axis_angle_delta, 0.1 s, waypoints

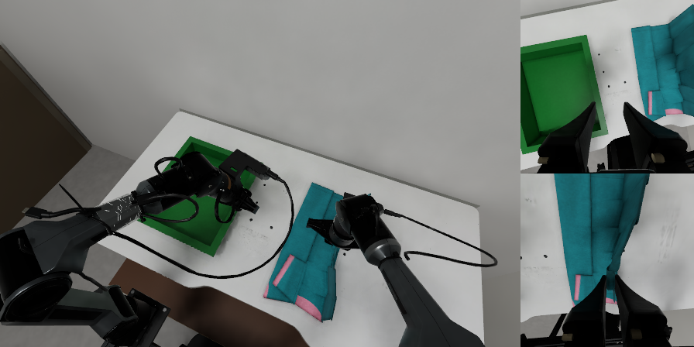R 348 -105 136, 10 -5 -99, -1 -100 5, 12. L 338 167 206, 33 -10 -94, -25 -97 2, 44. Camera 84 0 788, 49 21 -84, 38 -92 0

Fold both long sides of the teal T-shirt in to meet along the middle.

right position: -0.2 3.5 -5.0; rotation: -1.00 0.00 0.01 7.5; gripper: 0.0
left position: -0.9 2.0 -0.4; rotation: 0.46 -0.45 -0.77 2.1; gripper: 4.4
